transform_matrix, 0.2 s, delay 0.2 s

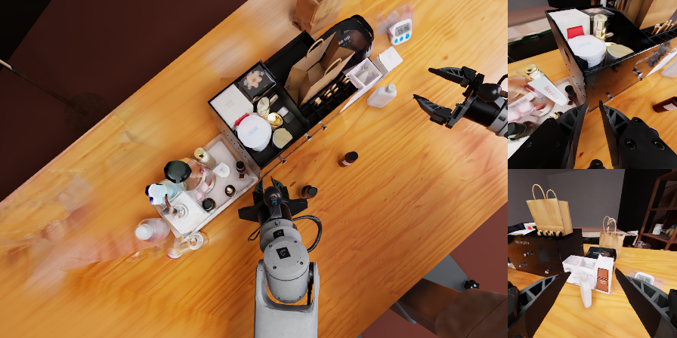R 461 -298 171, 92 27 -28, 28 -96 -1, 82. L 522 149 147, 62 -35 -70, -49 -87 0, 25. Camera 476 222 918, 11 -9 -99, -63 -78 0
right matrix: 0.272 0.276 0.922 0.461 0.063 -0.961 0.269 -0.298 0.960 -0.015 -0.279 0.171; gripper: 0.082
left matrix: 0.612 -0.493 0.618 0.522 -0.345 -0.870 -0.352 0.149 0.711 0.002 -0.703 0.147; gripper: 0.025

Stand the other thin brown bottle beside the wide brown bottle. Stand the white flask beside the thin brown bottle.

right matrix: 0.308 0.267 0.913 0.460 0.085 -0.964 0.253 -0.281 0.948 0.000 -0.319 0.148; gripper: 0.043
left matrix: 0.592 -0.506 0.627 0.546 -0.349 -0.862 -0.367 0.188 0.727 -0.002 -0.687 0.144; gripper: 0.024
